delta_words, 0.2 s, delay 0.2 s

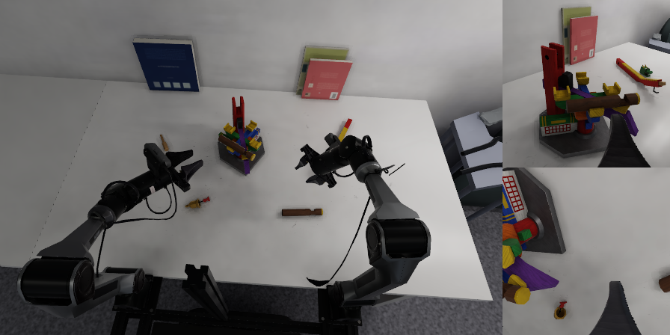R 183 799 458, -41 89 21, 62 44 -65, 48. L -146 708 444, 74 18 64, 66 -4 -75, 40. Camera 948, 2 86 51, 100 -2 0

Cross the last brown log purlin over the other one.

R left 3 down 49 near 52 tipnear 22 cw 25 tipleft 8 open 1 L right 0 open 1
